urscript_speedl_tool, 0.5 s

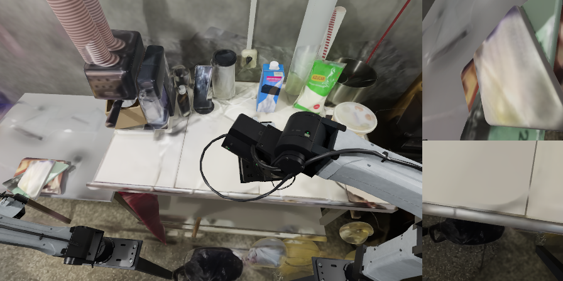R 97 484 260, -3 91 41, 100 1 7, 63. L -734 716 279, -22 39 89, 59 78 -20, 62. Camera 868, -3 81 58, 100 4 0

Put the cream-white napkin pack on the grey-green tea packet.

halt
